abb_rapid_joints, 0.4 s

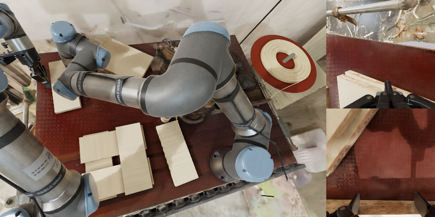R joints -35 -140 -67 -54 97 140, 553 239 16, -1 19 -98, -100 -9 0, 88. L joints -76 -129 -81 -96 92 -83, 545 378 33, -58 -10 -81, 81 7 -58, 0. Camera 88 0 747, 31 -18 -93, -23 -97 11
T_ROB_R: MoveAbsJ [-35.2,-140.5,-67.5,-53.6,97.1,139.6], vmax, fine, tool0;
T_ROB_R: g_MoveTo 87.6;
T_ROB_L: MoveAbsJ [-75.7,-129.3,-80.9,-95.7,92.3,-83.0], vmax, fine, tool0;
T_ROB_L: g_MoveTo 0.0;

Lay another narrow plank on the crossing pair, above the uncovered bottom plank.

T_ROB_R: MoveAbsJ [-34.6,-140.9,-66.1,-54.5,97.0,140.2], vmax, fine, tool0;
T_ROB_L: MoveAbsJ [-76.4,-129.2,-81.0,-95.8,91.9,-83.6], vmax, fine, tool0;
